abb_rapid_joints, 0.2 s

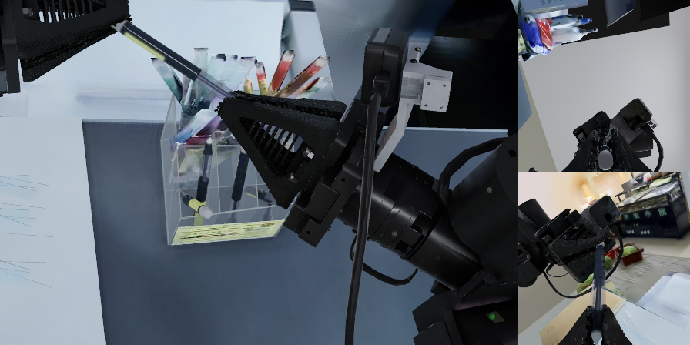R joints 7 57 25 33 -48 27, 286 -149 277, 58 82 1, 74 -51 -44, 7. L joints -32 107 66 46 51 -86, 355 -65 289, 12 -99 7, -16 5 99, 10. Camera -8 -2 717, 47 -29 -83, -14 -96 26
T_ROB_R: MoveAbsJ [7.2,56.7,25.2,33.2,-48.4,27.5], vmax, fine, tool0;
T_ROB_R: g_MoveTo 7.3;
T_ROB_L: MoveAbsJ [-31.7,106.5,66.2,46.4,50.9,-85.6], vmax, fine, tool0;
T_ROB_L: g_MoveTo 10.2;

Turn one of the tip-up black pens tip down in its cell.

T_ROB_R: MoveAbsJ [7.2,56.7,25.2,33.2,-48.5,27.5], vmax, fine, tool0;
T_ROB_R: g_MoveTo 26.2;
T_ROB_L: MoveAbsJ [-31.7,106.5,66.2,46.4,50.8,-85.7], vmax, fine, tool0;
T_ROB_L: g_MoveTo 0.0;
